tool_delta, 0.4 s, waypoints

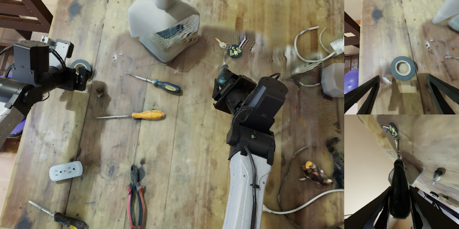R 162 579 230, -19 54 82, -51 66 -55, 35. L -286 673 284, 14 81 57, 97 0 -23, 97. Camera 744, 4 98 21, 100 -4 0

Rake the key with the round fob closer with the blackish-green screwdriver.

R503472504503499484465 L500500500500500500501
